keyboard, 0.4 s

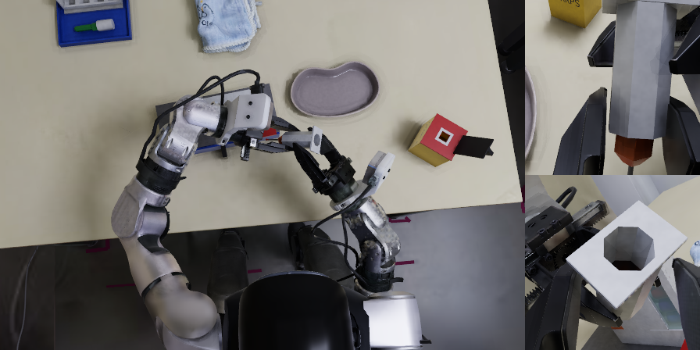R 67 732 166, -62 -25 75, 55 54 64, 43. L 48 743 172, 91 39 -14, -16 2 -99, 26. Camera 921, 0 99 15, 100 0 0

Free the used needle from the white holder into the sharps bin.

R> x1 L> x26
